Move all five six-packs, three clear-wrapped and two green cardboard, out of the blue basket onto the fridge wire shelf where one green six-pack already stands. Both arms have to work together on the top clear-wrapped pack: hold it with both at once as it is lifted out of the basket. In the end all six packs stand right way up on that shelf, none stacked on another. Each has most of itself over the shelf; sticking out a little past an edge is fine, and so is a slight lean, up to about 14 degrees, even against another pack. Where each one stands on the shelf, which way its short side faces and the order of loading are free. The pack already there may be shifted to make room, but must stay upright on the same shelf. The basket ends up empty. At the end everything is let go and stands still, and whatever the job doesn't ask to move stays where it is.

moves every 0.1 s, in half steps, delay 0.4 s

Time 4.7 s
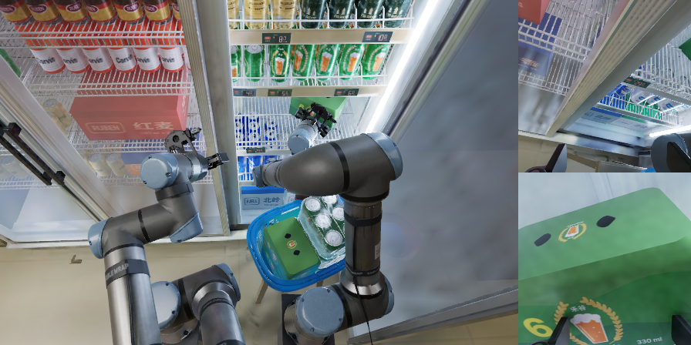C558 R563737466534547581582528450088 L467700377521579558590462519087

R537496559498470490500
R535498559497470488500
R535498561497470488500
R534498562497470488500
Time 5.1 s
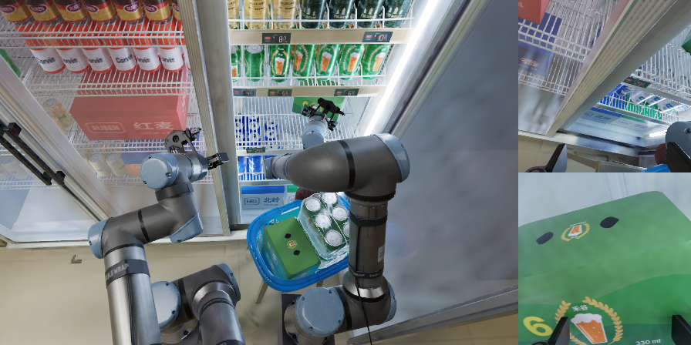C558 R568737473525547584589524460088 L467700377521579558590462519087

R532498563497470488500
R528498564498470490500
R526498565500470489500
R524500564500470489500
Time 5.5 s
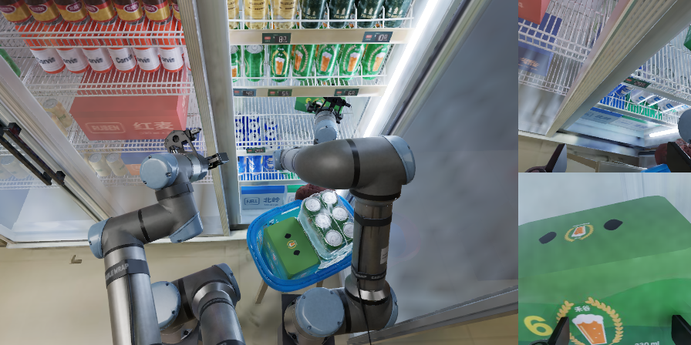C558 R572737479518547586593520470088 L466700377521579558590462519087

R522500565500470489500
R518500562500472489500
R516500560500472489500
R512500558500474489500
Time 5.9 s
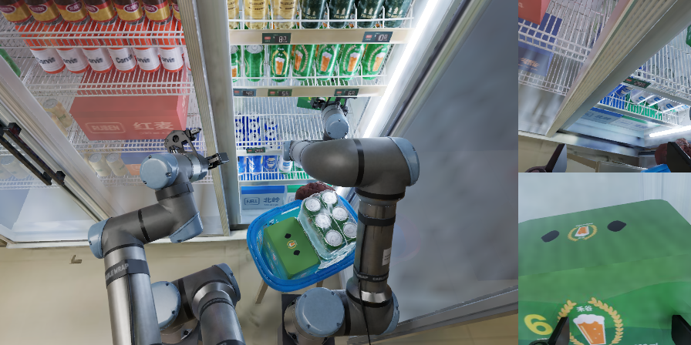C558 R576736488508547588597515483088 L466700377521579558590462519087

R511500554500476489500
R509500533500482494500
R506500515499488496500
R505500476499492498500
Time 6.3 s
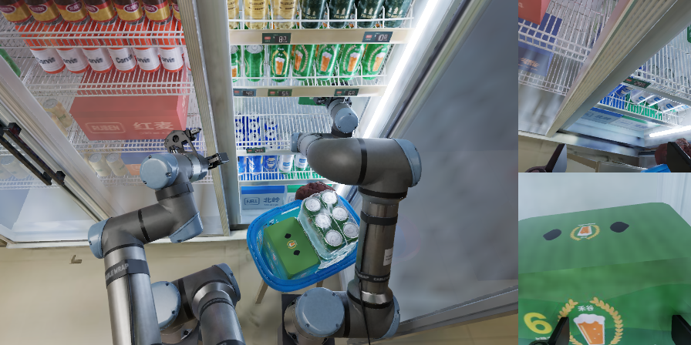C558 R578736495500547588599510495088 L466700377521579558590462519087

R506502446
R506502429
R507498422
R506498439
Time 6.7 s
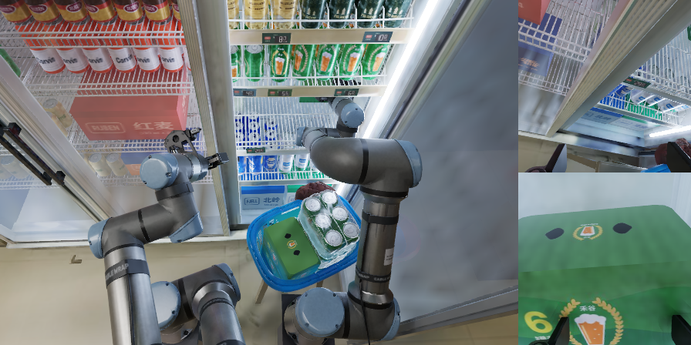C558 R579736500494547588600507503088 L466700377521579558590462519087

R503498460
R503498475
R501498487
R501498493
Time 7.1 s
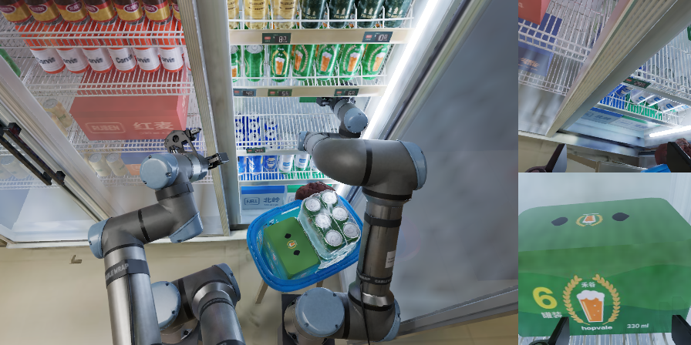C558 R580736493493547588600507504088 L466700377521579558590462519087

R500498496
hold
hold
hold
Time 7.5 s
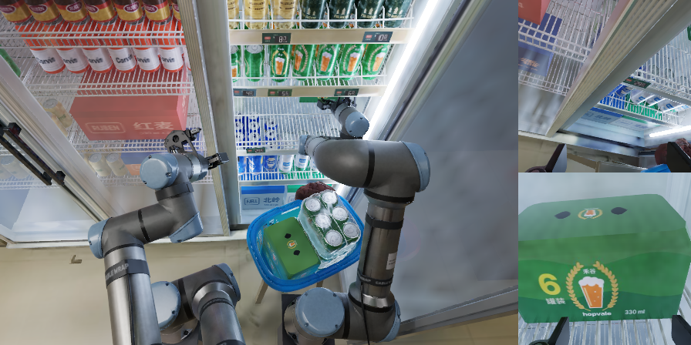C558 R580736489493547588600507504088 L466700377521579558590462519087

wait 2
R500498489
R500496478
R499492451
R498488425
R497482391
R496476361
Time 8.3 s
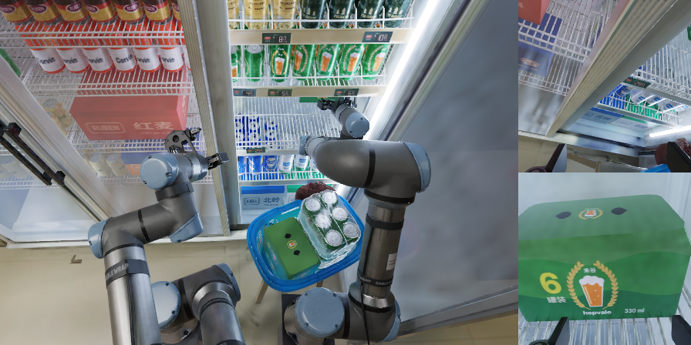C558 R580736488493547588600507505088 L466700377521579558590462519087

R495472332
R495468310
R493466296 L502500499
R494464287499500498500
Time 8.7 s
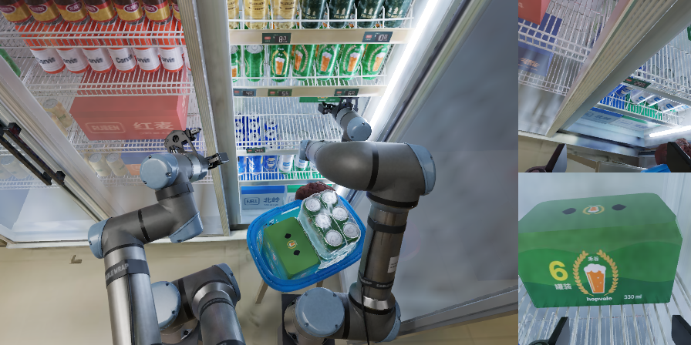C558 R580734480493547588600507505088 L466700377521579558590462519087

R493464285498494490500 L512502497501500497500
R491464286497490482500 L521502494502498495500
R489468302495476465500 L543504489503496492500
R489470319491464450500 L564506483504494488500
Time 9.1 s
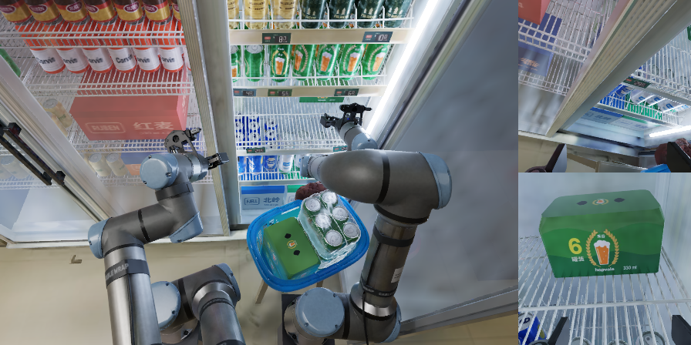C558 R579731462493547588600507505088 L467700377521579558590462519087

R488476347488454438500 L583508477503490486500
R488480369487446430500 L595508473504490483500
R488482390487440425500 L602510470504488483500
R489484403489436425500 L606510468503488481500
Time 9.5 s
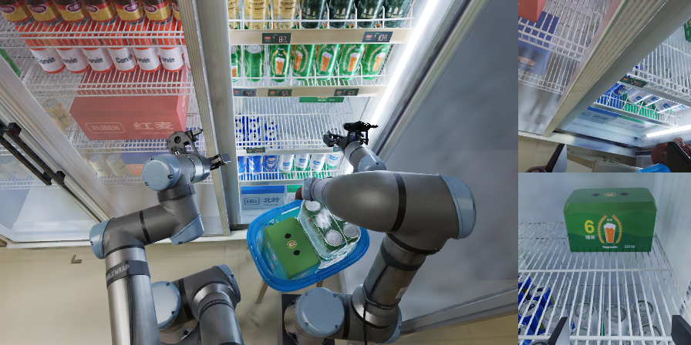C558 R578726433492549587600500509088 L469700376522578559590460519087

R489486414489432425500 L606512470503488481500
R489486418490430426500 L608512469503488481500
R488486423492426428500 L608512469503488481500
R488486423493426429500 L610512468503488481500
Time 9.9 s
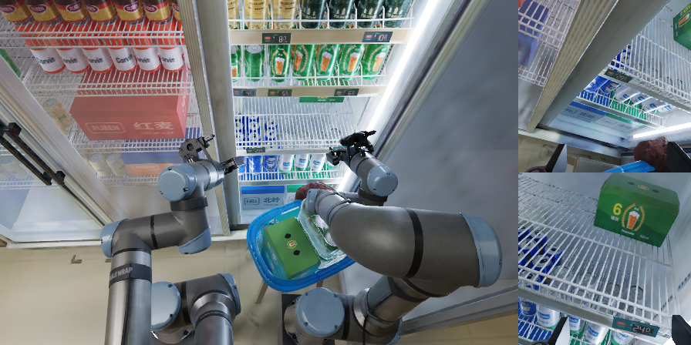C558 R577723418489554583594477527088 L478701374525576560587455522087

R488486423494422431500 L610512468503490481500
R488486423495422433500 L610512468503490480500
R489486425495420435500 L612512468503490480500
R490482426498418436500 L612512468503490480500
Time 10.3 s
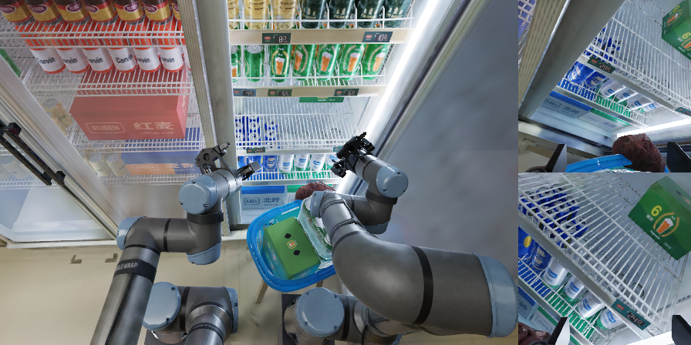C558 R576721407484563576567450555088 L493702370527573563581447525087

R490482426499416438500 L612512468503490480500
R489482425499416440500 L612512468503490480500
R489482425501414444500 L612510468503490480500
R489482425502412445500 L612508468503490480500
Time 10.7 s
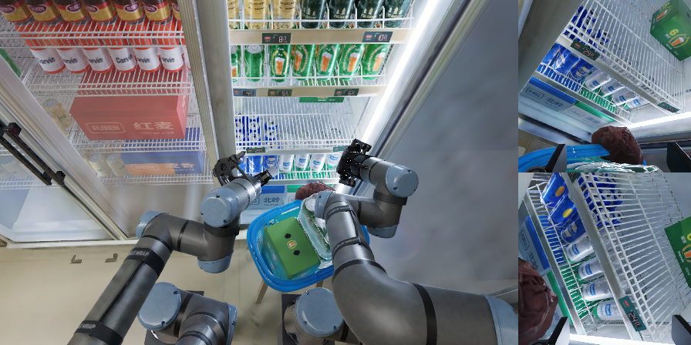C558 R575719397480570569529437572088 L506703366530569565575441528087

R489482425503410449500 L614508467503490480500
R489482425506410450500 L614508467503490480500
R489482425507408454500 L615510469503490480500
R489484425508406456500 L615512469503492480500
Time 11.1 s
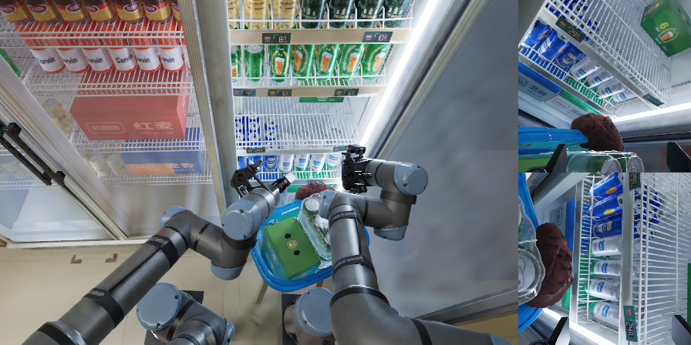C558 R573717388476576560486436575088 L520705363533566567569434531087

R489492425509406458500 L615522469502492478500
R488500423510404459500 L617530468502492478500
R491532435509418468500 L598558471501494482500
R493560445507432475500 L583582475500494485500
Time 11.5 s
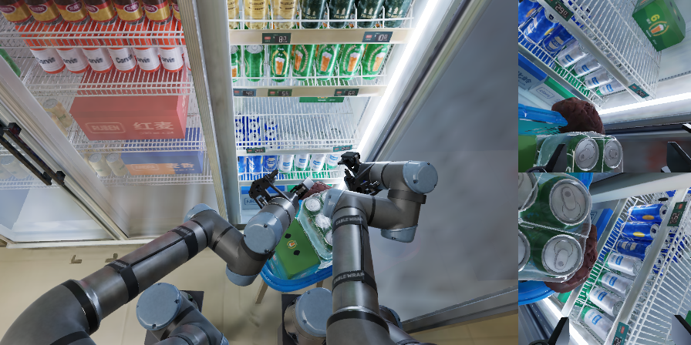C558 R572715379471581552447442561088 L533706359536563569562429533087

R496576463505454485500 L556592484500496489500
R497586475503470492500 L535592490500498494500
R499566487500484496500 L517572493
R500546494501492497500 L507548497
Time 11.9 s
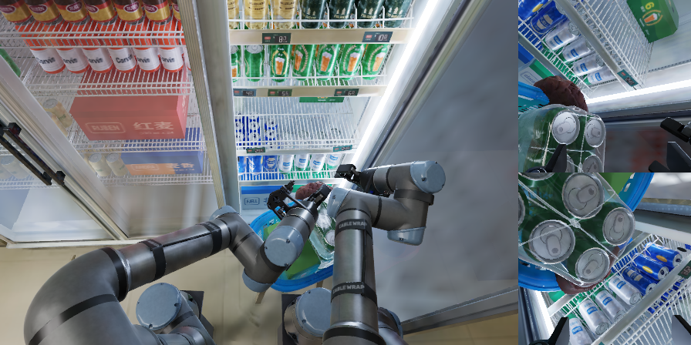C558 R571715371467584543419451533088 L547710355539559571555423534087

R501526497 L501528497
R499514498 L499514498
R500508500 L497508499
R500504500 L498504501
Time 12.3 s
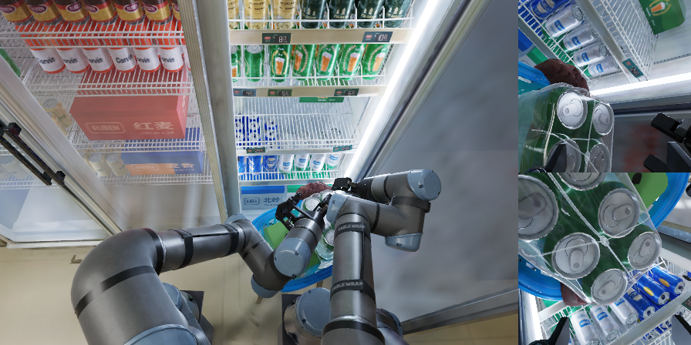C558 R570724367465585539413455519088 L552720354540558571551421534087

hold
hold
hold
hold
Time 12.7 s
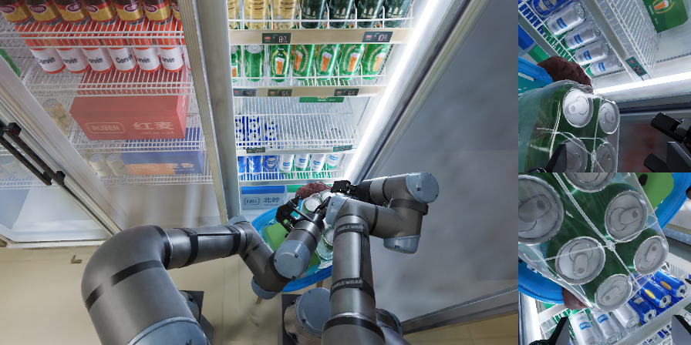C558 R570726367465585539412455518088 L553722353540558571551421535087

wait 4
R500512500 L502510499
R501524497 L502522499
R501540497 L503538501
R500552496 L503552501
R501556497 L503556501
R501558497500502500500 L503556501
R499554498 L502554499
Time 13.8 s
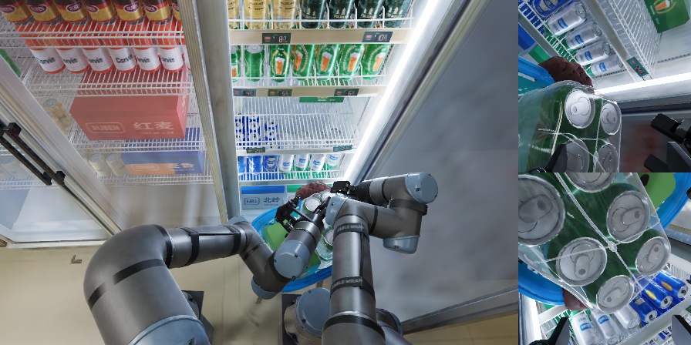C558 R570728367465585539412455518088 L552723354540558571551422535087

R499552498 L502550499
R499548498 L502546499
R500544500 L500544500
R499540498 L502540499
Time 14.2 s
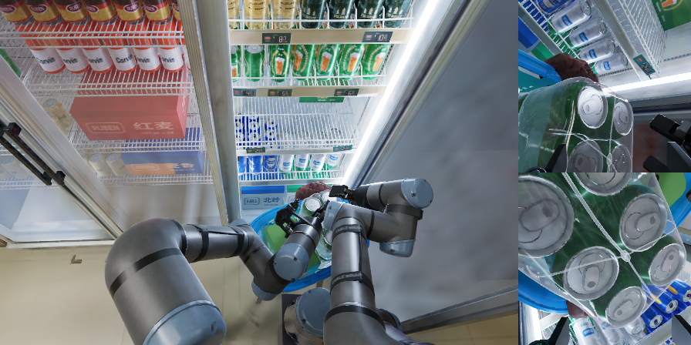C558 R571733366465585539412455518088 L553729354540558571551422535087

R499536498 L502536499
R497534499 L502534499
R497530499 L504530500
R494522496 L507520501
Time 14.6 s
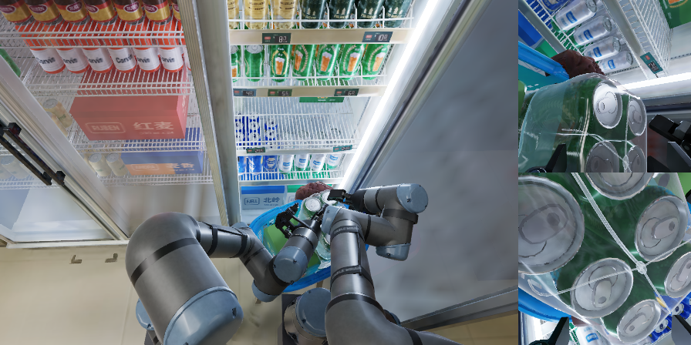C558 R571739366465585539412455519088 L553734354540558571551422535087

R490514496 L510510503
R491508495 L510502503
R492504497 L508498503
R497502497 L505498502
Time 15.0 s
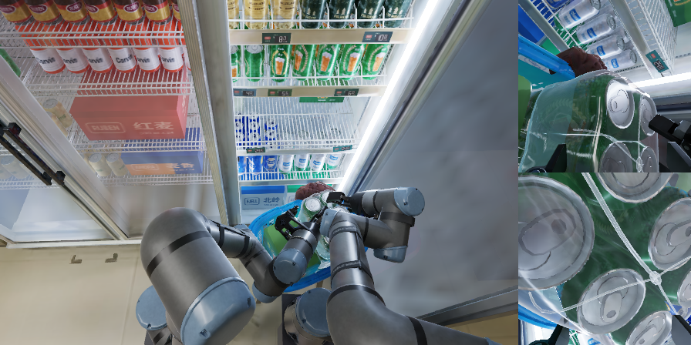C558 R570744366465585539412455519088 L553739354540558571551422535087

hold
hold
hold
R497500499 L504500499
